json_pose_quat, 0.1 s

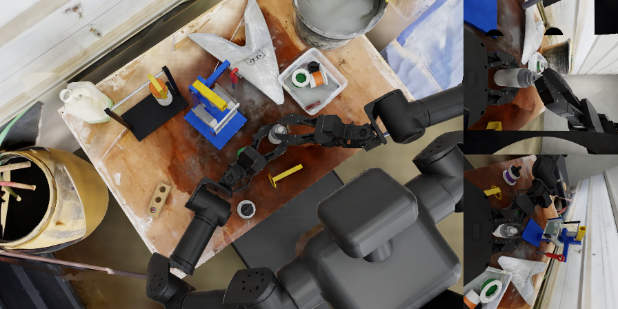R 317 -65 142, 59 58 -57, 69 -72 -1, 34. L 319 -75 44, 21 -92 -33, -97 -22 0, 50. Camera 226 175 1210, 10 -7 -99, -57 -82 0
{"right": {"position": [0.317, -0.065, 0.142], "rotation": [0.177, -0.821, -0.330, -0.431], "gripper": 0.034}, "left": {"position": [0.319, -0.075, 0.044], "rotation": [0.362, 0.638, -0.508, 0.452], "gripper": 0.050}}

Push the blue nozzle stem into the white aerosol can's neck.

{"right": {"position": [0.304, -0.079, 0.163], "rotation": [0.177, -0.821, -0.329, -0.432], "gripper": 0.035}, "left": {"gripper": 0.008}}
